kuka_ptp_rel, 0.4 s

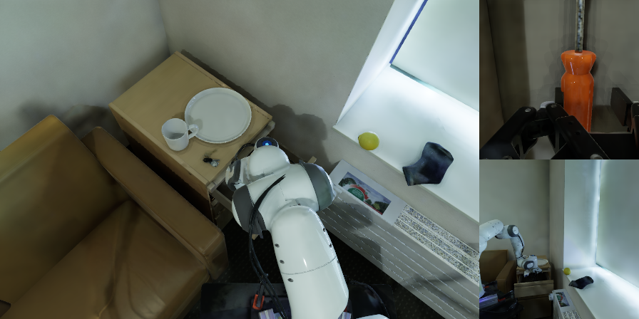R joints 21 68 -9 -96 23 163 34, 592 108 34, 1 0 -100, 64 77 1, 52. Camera 52 188 1330, 45 1 -89, 2 -100 0

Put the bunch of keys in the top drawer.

PTP_REL {A1 -0.02, A2 0.07, A3 -0.02, A4 0.09, A5 0.02, A6 -0.07, A7 -0.04}
GRIP(52.1)
